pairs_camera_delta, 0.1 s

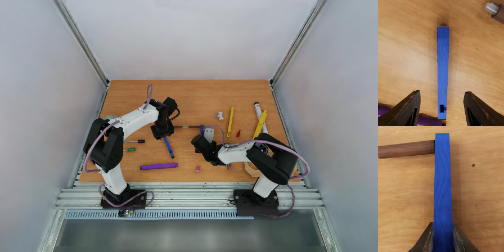R 75 85 918, -10 -25 96, 99 6 12, 14. L -126 54 868, 0 50 86, 91 -36 21, 43. Camera 858, 0 -51 -86

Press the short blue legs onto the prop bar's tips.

R: position x=+0 y=+0 z=+0 grip=-14 | L: position x=+1 y=+13 z=+21 rotation rx=+0.2 ry=+0.4 rz=-0.3 grip=+1
